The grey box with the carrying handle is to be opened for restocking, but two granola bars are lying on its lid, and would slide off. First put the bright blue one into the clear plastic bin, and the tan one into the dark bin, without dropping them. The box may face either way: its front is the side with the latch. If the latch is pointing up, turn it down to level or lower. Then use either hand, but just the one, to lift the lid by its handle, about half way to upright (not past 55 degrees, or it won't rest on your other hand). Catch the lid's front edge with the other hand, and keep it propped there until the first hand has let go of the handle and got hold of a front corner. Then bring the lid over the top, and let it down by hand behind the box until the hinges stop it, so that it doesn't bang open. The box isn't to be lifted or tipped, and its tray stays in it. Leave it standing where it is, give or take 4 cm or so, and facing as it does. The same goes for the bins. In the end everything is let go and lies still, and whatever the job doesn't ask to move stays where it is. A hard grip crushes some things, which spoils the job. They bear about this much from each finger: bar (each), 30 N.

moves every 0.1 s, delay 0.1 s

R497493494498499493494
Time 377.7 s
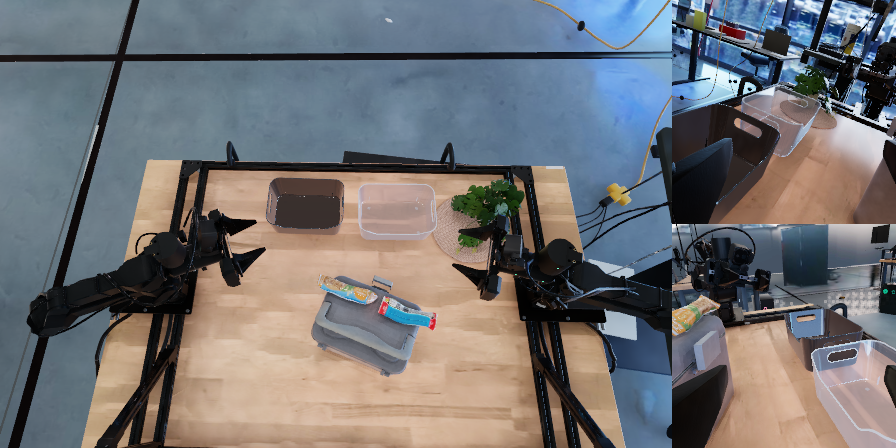C567 R571719331404503527528505596080 L462719338593503536536473411080

R494486488495499487494
R491479482494499483488
R490480481494499482491
R487480479494499481495 L503492490501504505500
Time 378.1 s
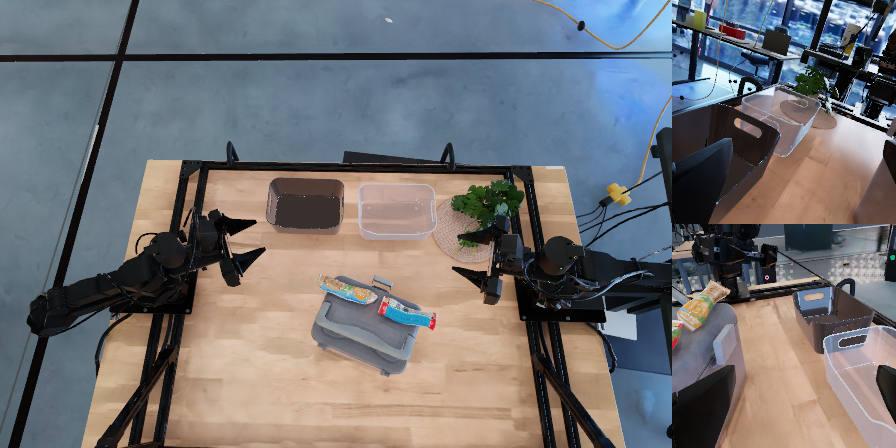C567 R569713325406522526527505596070 L462719338593503536536473411080

R485480477494499481500 L506485480503508511500
R482482475495499481500 L508479474504511514500
R481482476495499482500 L510478473503512514500
R488489485497499489500 L507485483502508508500
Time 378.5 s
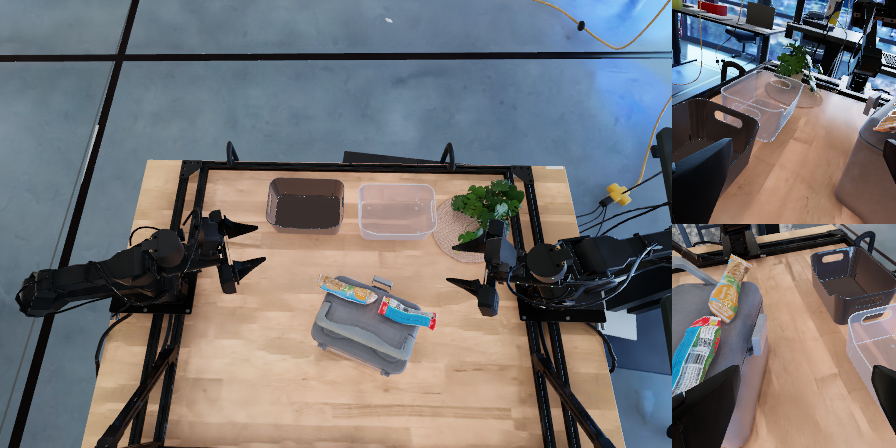C567 R563706316415548522527505596067 L465714330595517526529481406080

R487491485497499489500 L508485483502508508500
R482490479496499485500 L511483479503510512500
R486491483497500489500 L508484482502508508500
R485495484497500488500 L510487483502508509500
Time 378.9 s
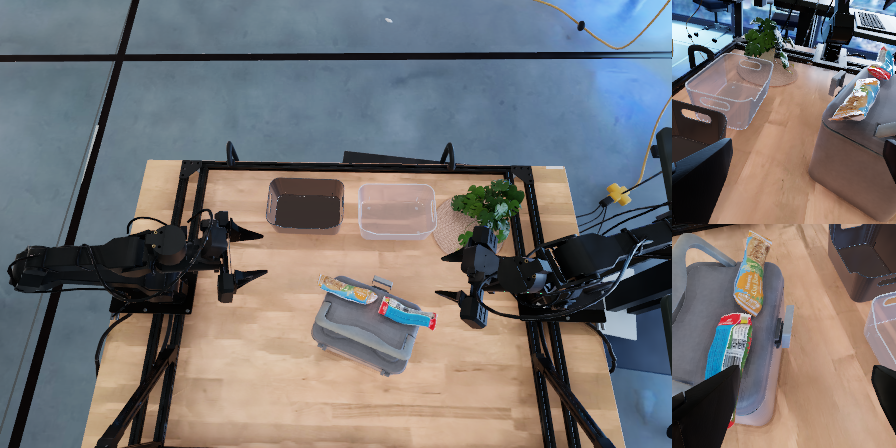C567 R556702309426564518527504596067 L468708322594531515519488403080

R480494480496500484500 L514486478503511512500
R477494477495500481500 L517480472503514513500
R478497478496499481500 L517484472504514514500
R487500488498500489500 L510490483502508508500
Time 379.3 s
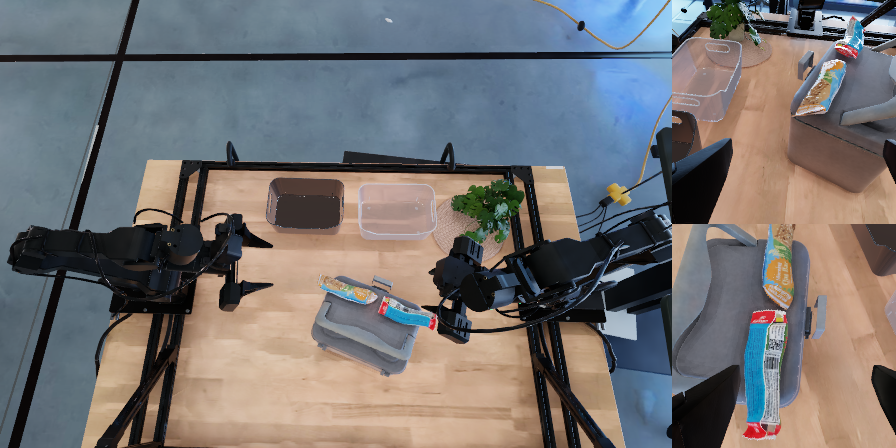C567 R549700301442580515528502596067 L473704314588547503506494400080

R491503491498500490500 L509491486502507507500
R491504491497500489500 L510492485502508508500
R491504492497500488500 L511490483502509508500
R495502495498500493500 L506494489501506504500
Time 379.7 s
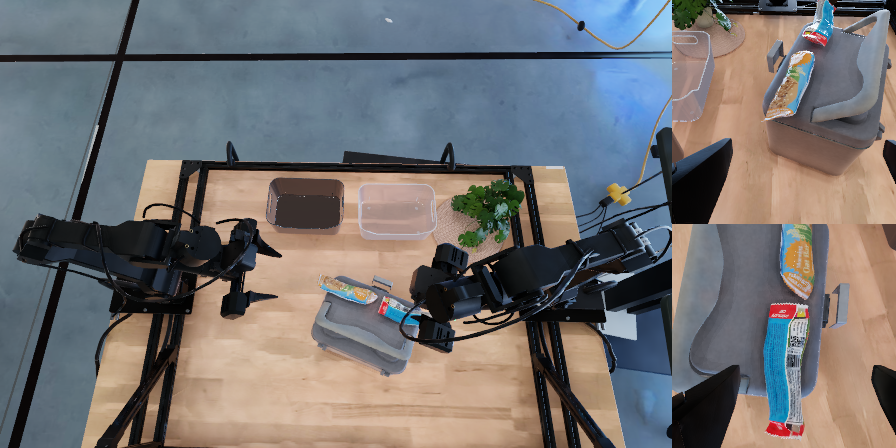C567 R544702297456589512527500596067 L477700307582557494495497400080

R497503498499501495500 L506495492501504503500
R498505498499501494500 L506495491501504504500
R499505498499500494500 L505494491501504504500
R499504499499500495500 L504495493501504503500
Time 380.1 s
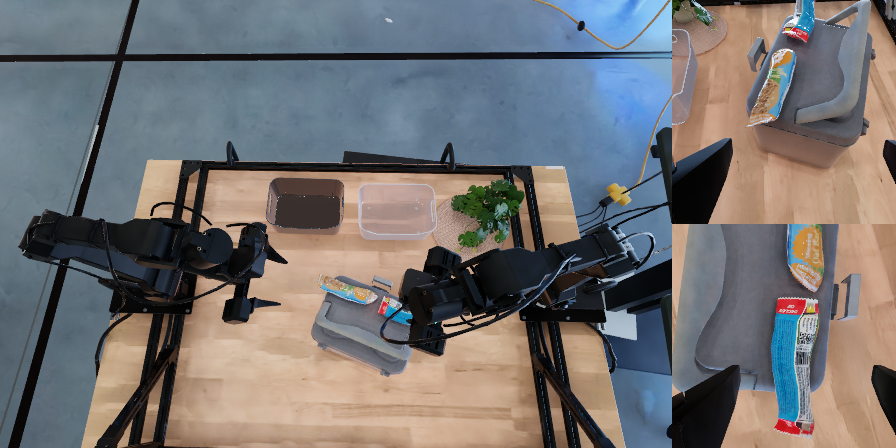C567 R543703295464593511528500596067 L479699304577563491489499401080

R499503498499500496500 L504496494501503502500
R499503498499500497500 L503497495501503502500
R500503499499500497500 L503496495
R500503499499500497500 L503496495500502502500
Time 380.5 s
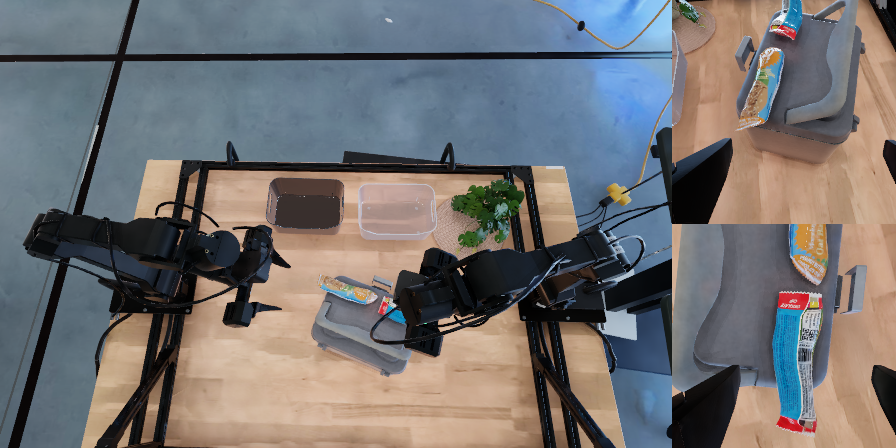C567 R542705295469594510528499596067 L480698302575566488485499401080

R500503500500501497500 L504497495500502502500
L503497497
L501498499
L501498499
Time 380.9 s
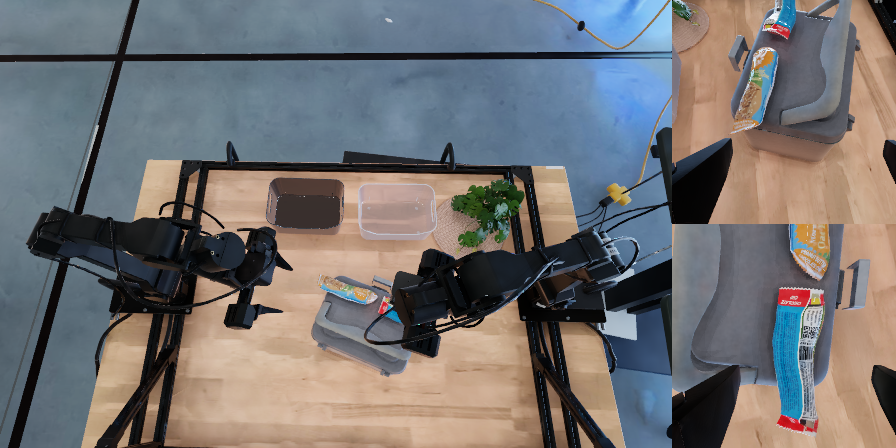C567 R542706295472595510529499596067 L481698301573568487483499401080

L501498499
L501497500
L501498499
hold
hold
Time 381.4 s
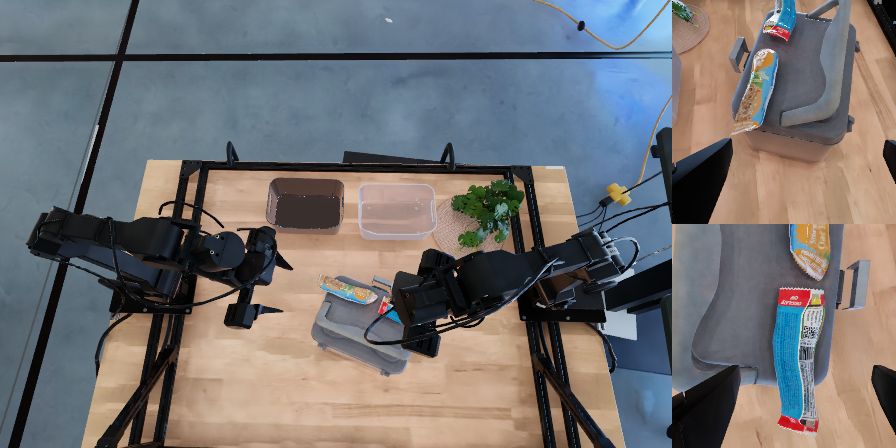C567 R542706295472595510529499596067 L481697300573567487483499401080

R500515500498500496500
R501530501497500492500
R501524500498500494500
R501523500499500495500
R500530500498500495500
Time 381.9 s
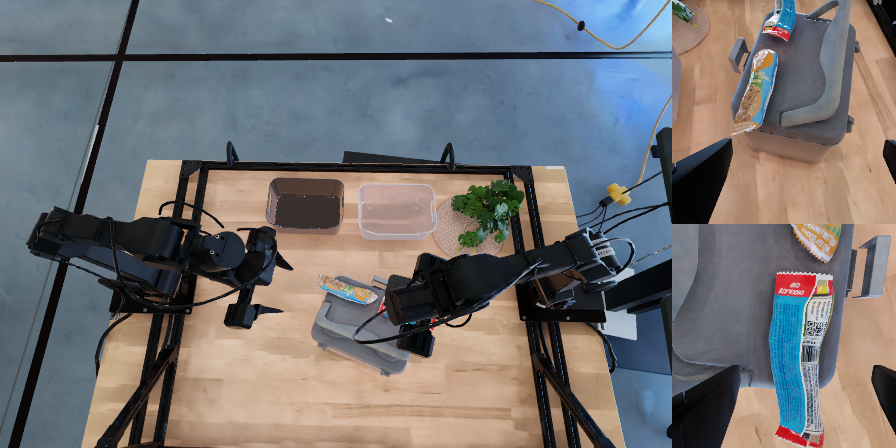C567 R543714295479597507529499596067 L481697300573567487483499401080

R501529501498500495500
R500520500
R499514500
R499515499
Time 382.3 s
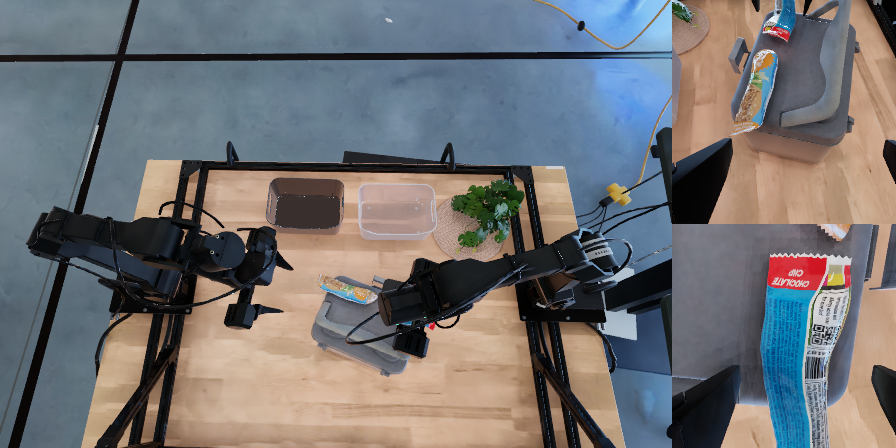C567 R543723295484598505530500596067 L481697300573567487483499401080

R500509500500500500494
R500503500500500500494
R500499501500500500488
R500500500500500500488
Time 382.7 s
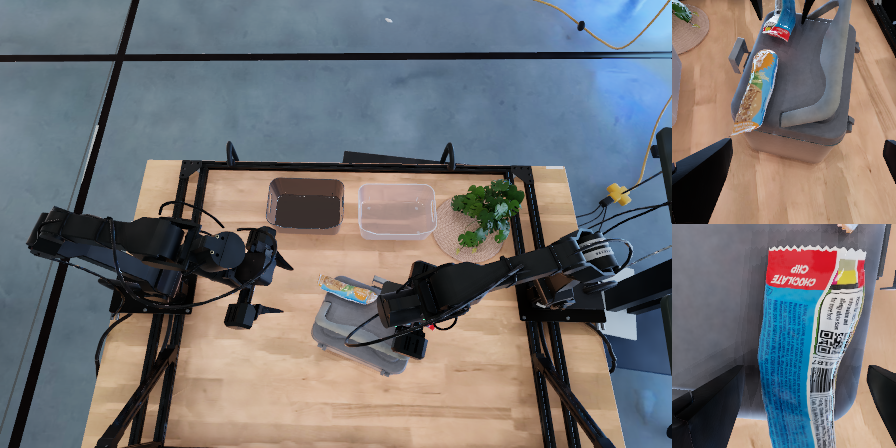C567 R543726295483598505529500596060 L481697300573567487483499401080

R500500500500500500488
R500500500500500500488
R500500500500500500488
R500500500500500500488
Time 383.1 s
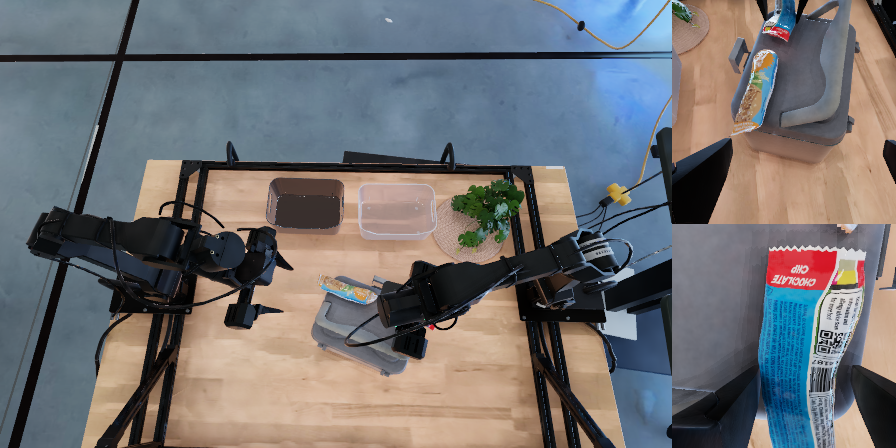C567 R543726295483598505529500596043 L481697300573567487483499401080

R500500500500500500488
R500500500500500500488
R500500500500500500488
R500500500500500500494
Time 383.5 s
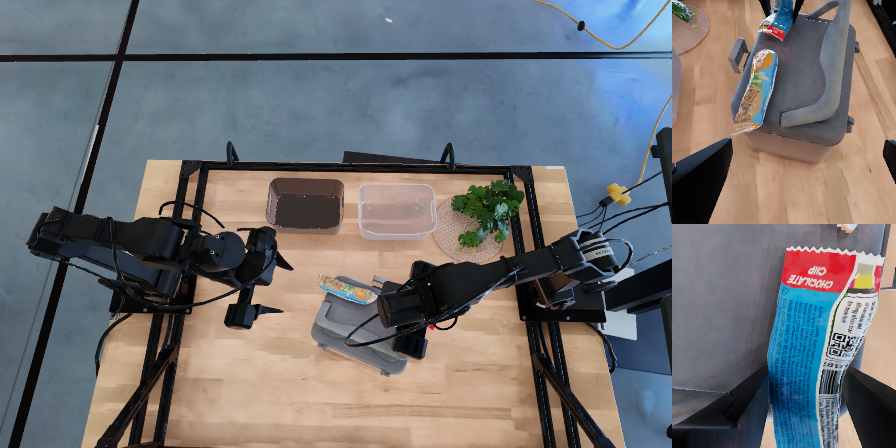C567 R543726295483598505529500596035 L481697300573567487483499401080

R500500500500500500494
R500491500500500500494
R500482500500500500504
R501478500
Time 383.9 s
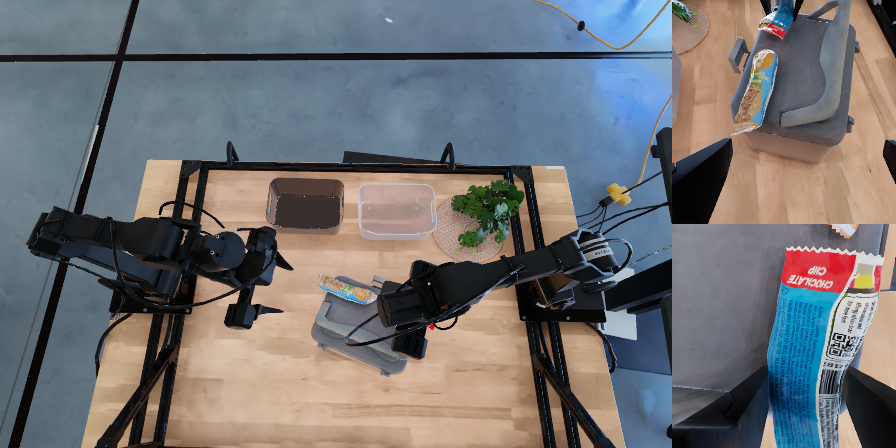C567 R543724295483598505529500596035 L481697300573567487483499401080

R502479500
R500487501
R500496500
hold
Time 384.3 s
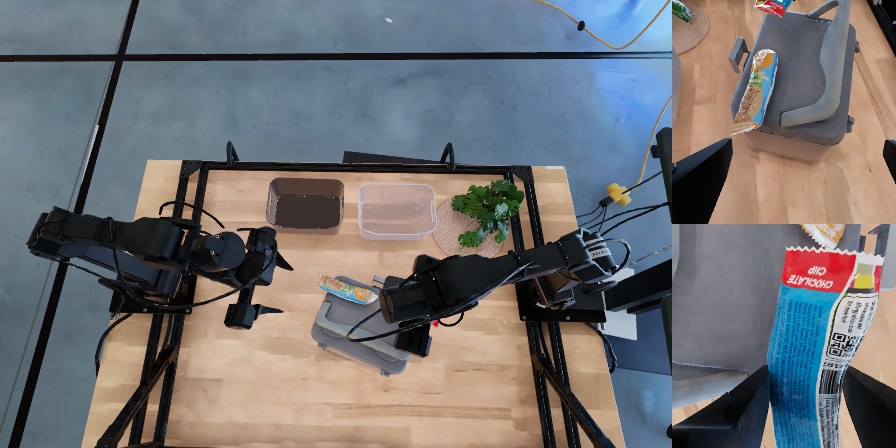C567 R543717295483598505529500596035 L481697300573567487483499401080

hold
hold
R500497511
R500495520501500499500
R500500530501500498500
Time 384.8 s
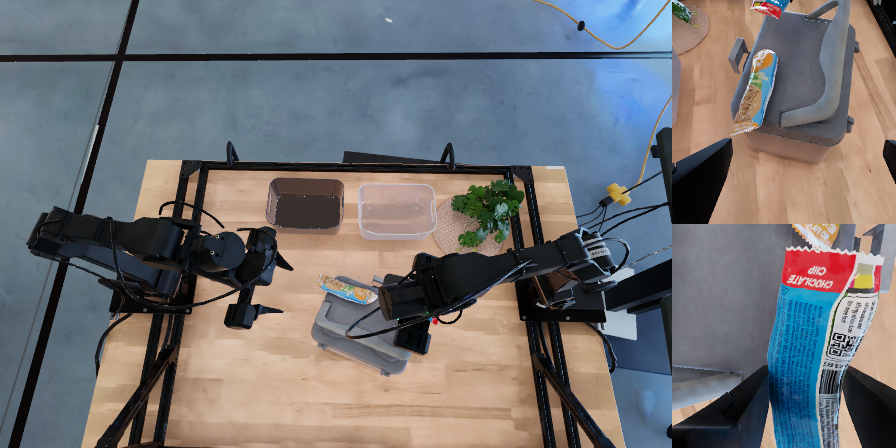C567 R543717298484599506529499596035 L481697300573567487483499401080

R501506533
R501510533501500499500
R501510533
R501512534501500499500
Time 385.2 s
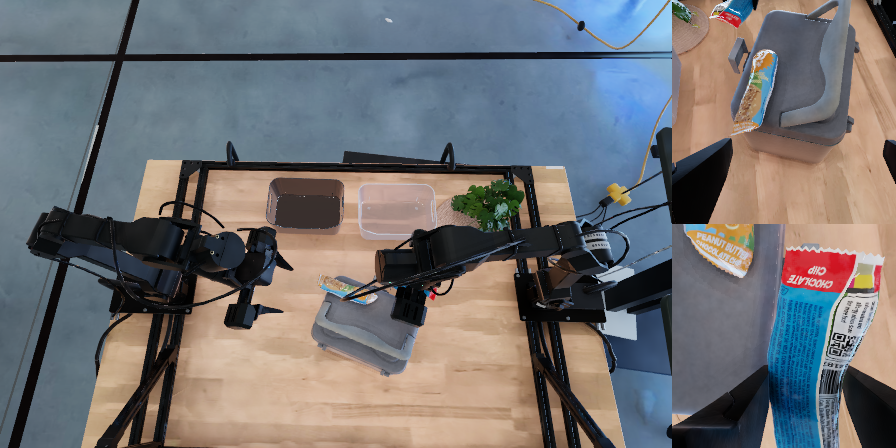C567 R543719311486599507529498596035 L481697300573567487483499401080

R501512534
R501512533500500499500
R501513534500500498500
R501514533
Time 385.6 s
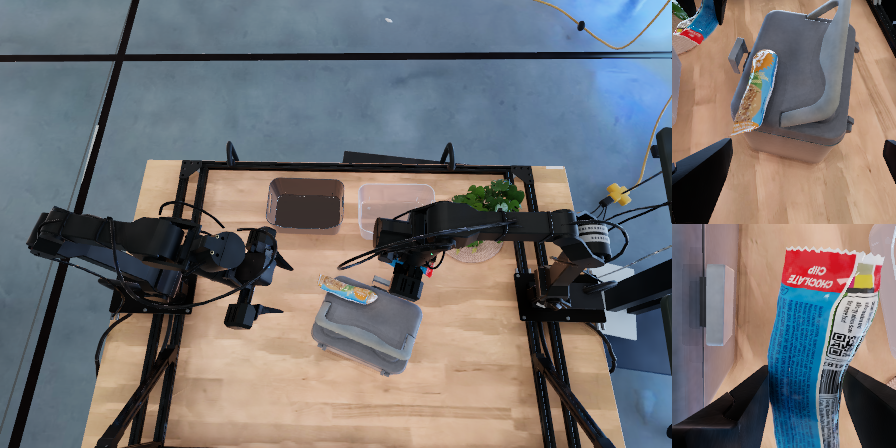C567 R543724324487599507530497595035 L481697300573567487483499401080

R501514534500499499500
R501515534500499498500
R502515533
R502515533500499499500 L510498502502502504494
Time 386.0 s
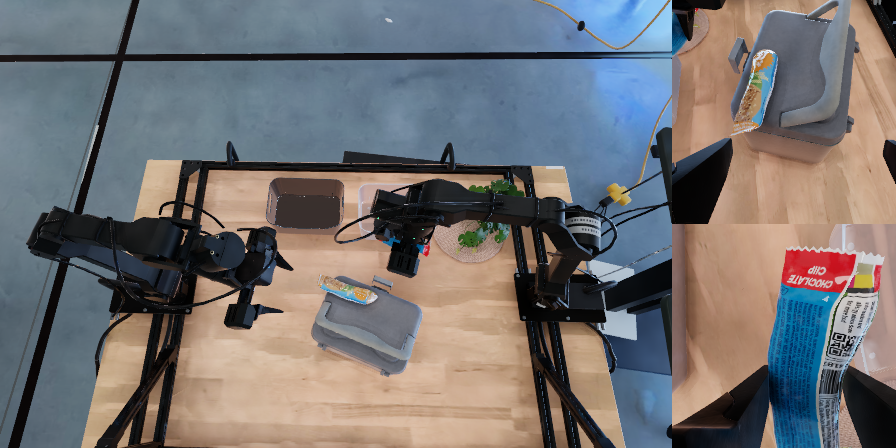C567 R544730338490599507528496596035 L481697300573567487483499401080

R502516533500499498500 L520496504503504508494
R502515533 L525495506503504510488
R501516532500499498500 L528497506504504510490
R501517531500498498500 L530500507504504511493
